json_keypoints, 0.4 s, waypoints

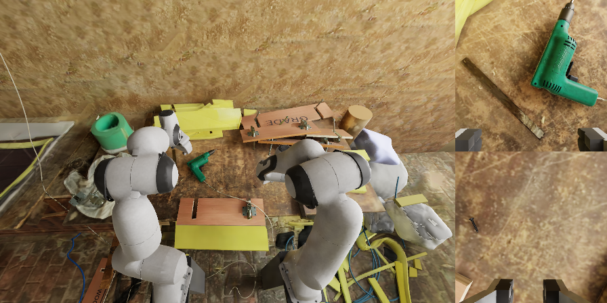R 436 -258 99, -3 1 -100, 40 -92 -2, 24. L 598 305 213, -1 0 -100, -55 -83 0, 76. Camera -117 35 1091, 62 -2 -79, -4 -100 -1
{"right": {"points": [438.9, -259.2, 219.1, 426.9, -238.3, 99.5, 444.5, -278.2, 98.7]}, "left": {"points": [598.9, 305.0, 333.3, 571.4, 265.0, 213.5, 624.4, 345.4, 213.2]}}

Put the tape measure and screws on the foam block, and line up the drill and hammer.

{"right": {"points": [432.6, -195.2, 190.1, 418.4, -178.9, 70.1, 445.8, -213.0, 70.2]}, "left": {"points": [598.6, 305.0, 333.4, 570.9, 264.2, 213.5, 624.7, 346.1, 213.2]}}
